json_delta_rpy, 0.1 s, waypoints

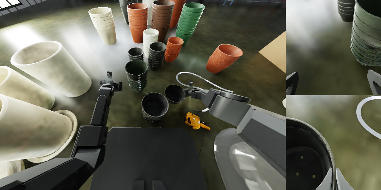R 659 -379 174, 68 16 -71, 23 -97 1, 6. L 614 257 353, 85 7 -52, -1 -99 -14, 99. Base. Camera 218 24 843, 50 1 -86, 1 -100 -1

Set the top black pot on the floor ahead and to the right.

{"right": {"position": {"x": 0.7, "y": -0.1, "z": -5.6}, "grip": 0.00}, "left": {"position": {"x": -1.2, "y": 0.6, "z": 2.3}, "rotation": {"roll": 0.2, "pitch": -0.3, "yaw": 0.8}}}
